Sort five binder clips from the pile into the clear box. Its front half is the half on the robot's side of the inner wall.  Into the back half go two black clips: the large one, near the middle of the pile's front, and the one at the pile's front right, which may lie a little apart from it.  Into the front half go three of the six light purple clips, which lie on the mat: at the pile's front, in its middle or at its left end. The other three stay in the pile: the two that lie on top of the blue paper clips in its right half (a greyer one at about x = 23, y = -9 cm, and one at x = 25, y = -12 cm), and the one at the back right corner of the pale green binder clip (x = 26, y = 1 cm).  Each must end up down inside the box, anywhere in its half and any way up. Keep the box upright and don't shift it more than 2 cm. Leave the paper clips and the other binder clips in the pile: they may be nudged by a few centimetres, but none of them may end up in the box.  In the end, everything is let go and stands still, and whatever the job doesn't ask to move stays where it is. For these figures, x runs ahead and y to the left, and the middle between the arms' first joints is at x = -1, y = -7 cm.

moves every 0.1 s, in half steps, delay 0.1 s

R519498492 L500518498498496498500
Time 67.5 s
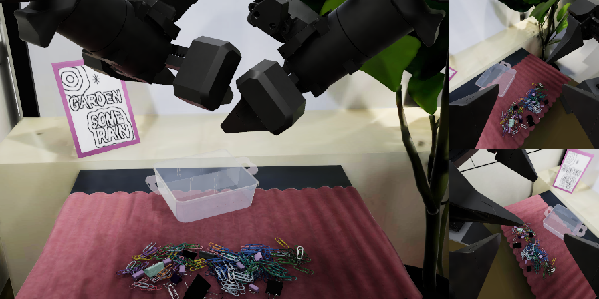C526 R505552381434568532544500590087 L495546387551563559575501434086

R538498485 L499538494494490499500
R574494471 L498568490476462494462
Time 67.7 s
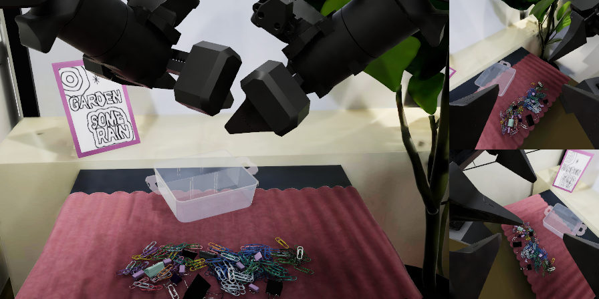C526 R508552380434568532544500590086 L495548387551563559576500435086

R599492462 L496586489461434489462
R612490456 L494588489450416485477
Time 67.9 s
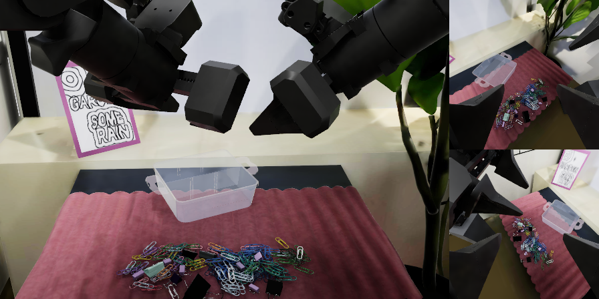C526 R515551377434568532544500590086 L495555385543568560585493447060

R612492456 L494584489448414486500
R585492467 L496574489449414488508
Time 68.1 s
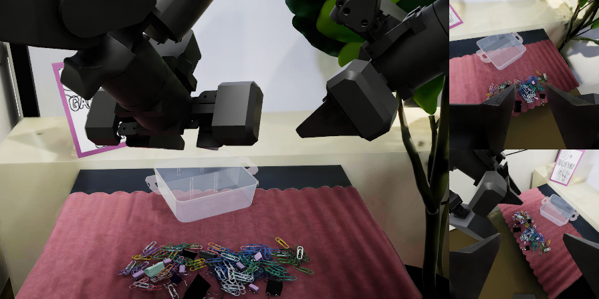C526 R527549372434568532544501590086 L494564384528577558596483477045

R557496477 L497572486448414486500
R526498489 L497572486448414486500
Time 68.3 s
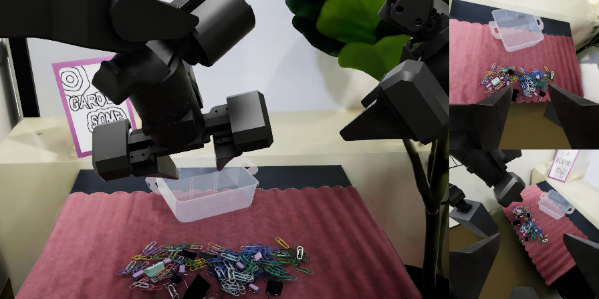C526 R536549369434568532544501590086 L492574382511588547596478519048

R509500496 L497574486448414486500
L498578488448414486500
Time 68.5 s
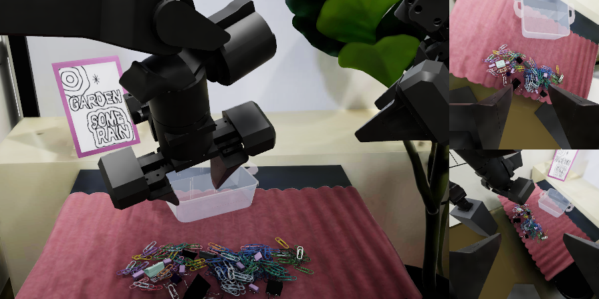C526 R537548368434568532544501590086 L492580381504593537588479543048

L500580488448414486500
L500592488453424489500
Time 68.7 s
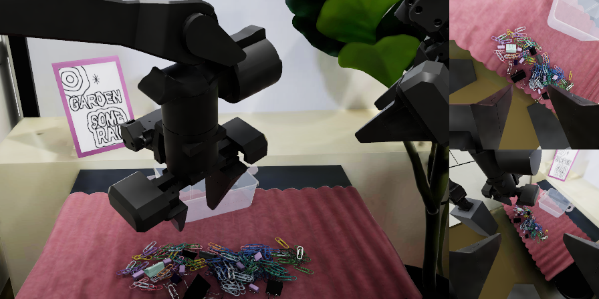C526 R537548368434568532544501590086 L491588379499598520569486571048

L500600490459434490500
L499582494478464494500
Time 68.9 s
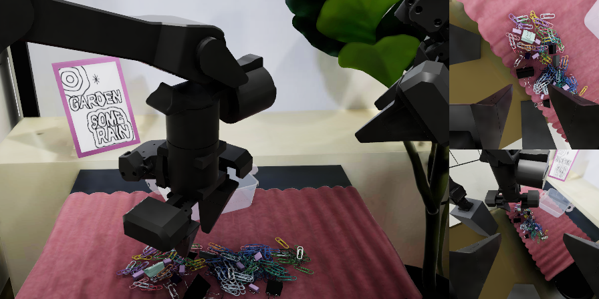C526 R537548368434568532544501590086 L491597377500600504548496588048

L500558498493488497500
L500526500
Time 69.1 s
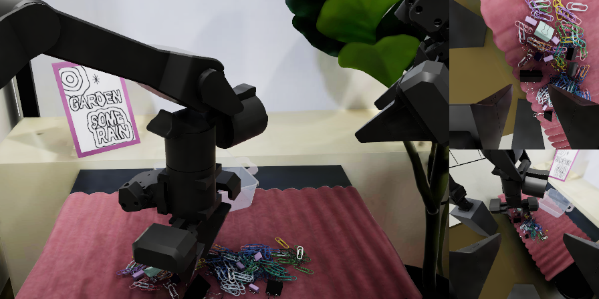C526 R537548368434568532544501590086 L491605376501600498537501593048

L498510500
hold
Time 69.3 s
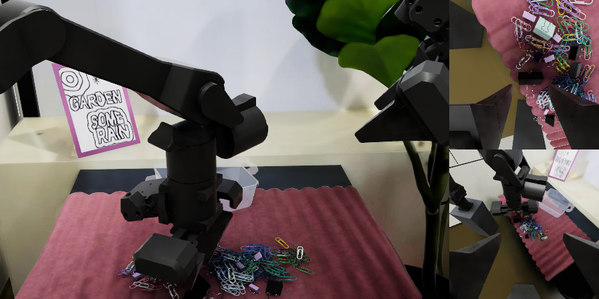C526 R537548368434568532544501590086 L491607376502600499538501592048

hold
hold
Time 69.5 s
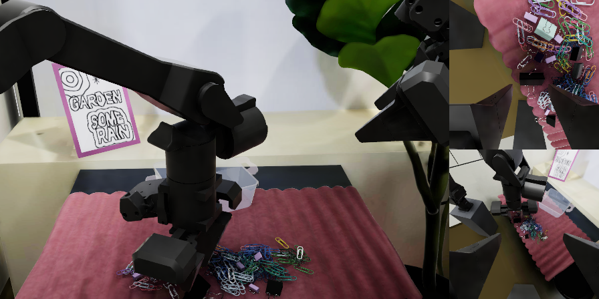C526 R537548368434568532544501590086 L491607376501600498538501592048

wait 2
L499514504500498502500
L500528508498496502500
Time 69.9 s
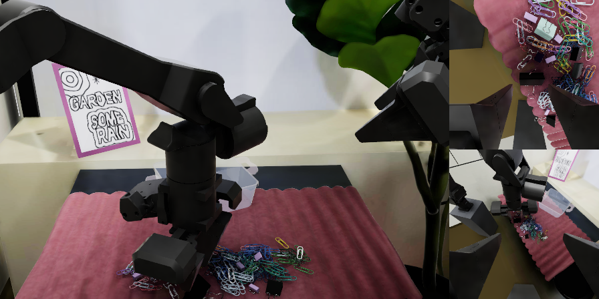C526 R537548368434568532544501590086 L491607376501600498538501592048

L497534507
L500528502
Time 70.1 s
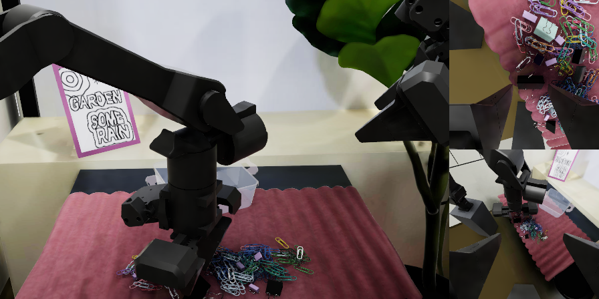C526 R537548368434568532544501590086 L491610377500600498537502593048

L500518500
L500510500
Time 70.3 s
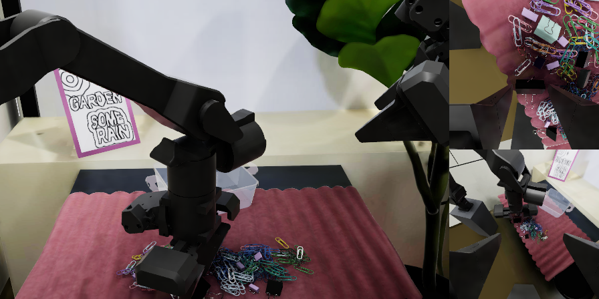C526 R537548368434568532544501590086 L490613377500600498537502593048

L500504500500500500477
L500504498500500500477
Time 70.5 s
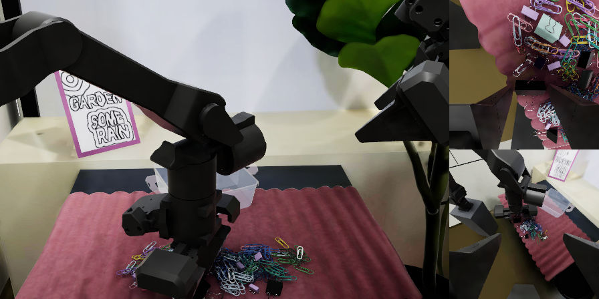C526 R537548368434568532544501590086 L491613377500600498537502593042

L500502500500500500489
L498502500500498500491
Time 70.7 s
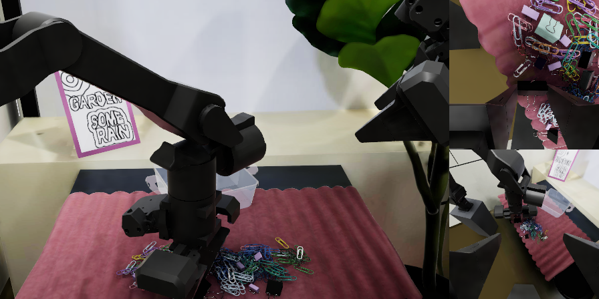C526 R537548368434568532544501590086 L490613377500600498537502593034

L500500500500500500491
L500500500500500500491
L502500500
L500490500
L500478500
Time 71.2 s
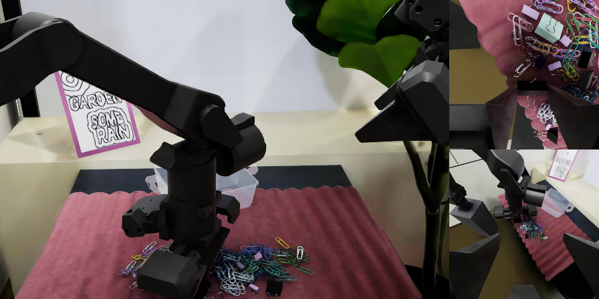C526 R537548368434568532544501590086 L491613377501600498537501593034

L500452502
L501430506
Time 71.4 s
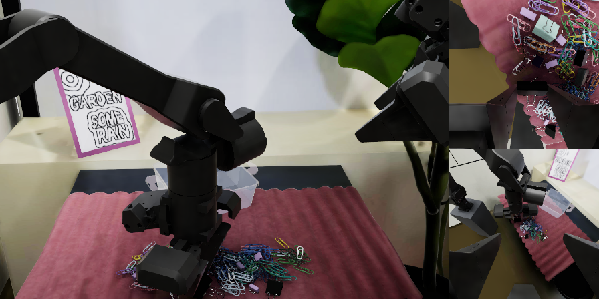C526 R537548368434568532544501590086 L491611378501600499537501593034

L501440514
L500458520
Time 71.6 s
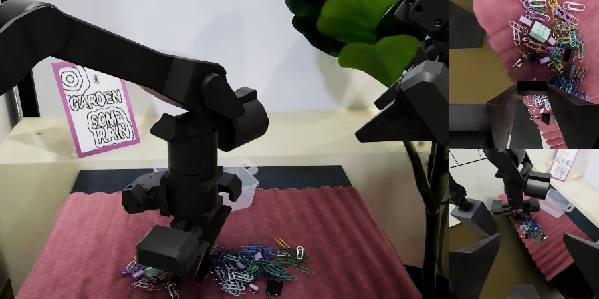C526 R537548368434568532544501590086 L491604378501600498536502593034

L499482515
L499494504
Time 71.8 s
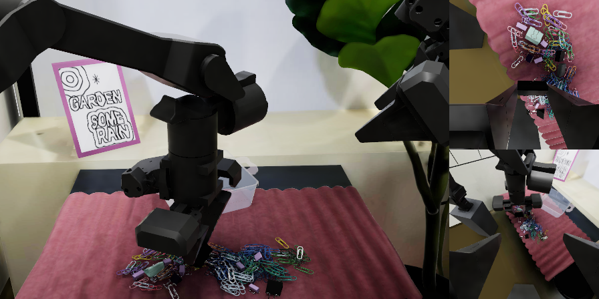C526 R537548368434568532544501590086 L491600380501600498536501593034

hold
hold
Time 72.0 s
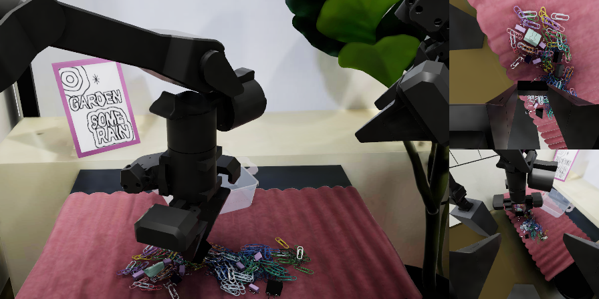C526 R537548368434568532544501590086 L491600381501600498536502593034

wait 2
L500494520502504502490
L500486543506510501490
L498476584516526501490
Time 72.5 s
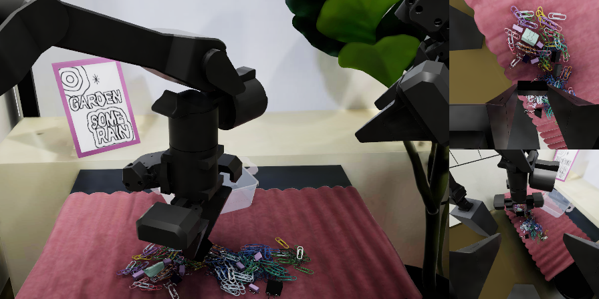C526 R537548368434568532544501590086 L491599383500600499538501593034

L496472615524540499490
L498474635533554500490
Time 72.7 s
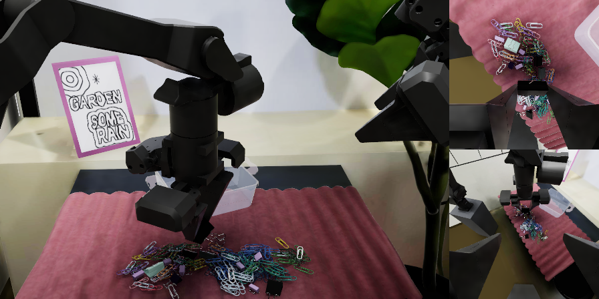C526 R537548368434568532544501590086 L491597392501600505547495588034

L499480641537562501490
L497488643539562501490
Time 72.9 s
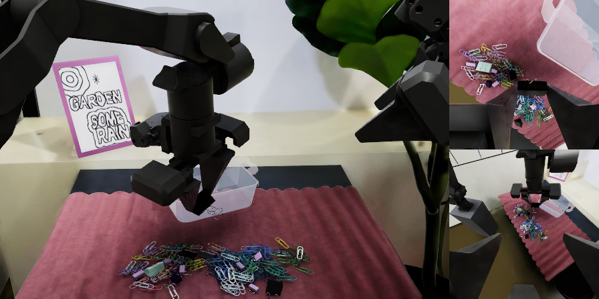C526 R537548368434568532544501590086 L491595406504599515564485576034

L497494643539560501490
L499498641531548500490
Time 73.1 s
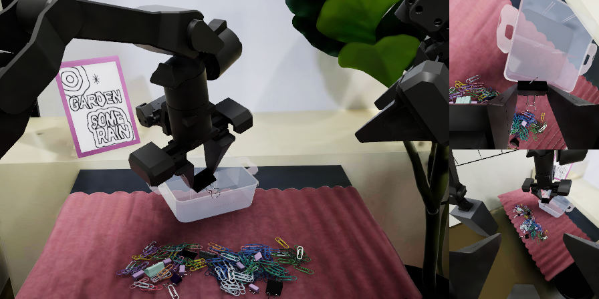C526 R537548368434568532544501590086 L491595421509596527578476558034

L500498638522538500490
L499520608508518500490
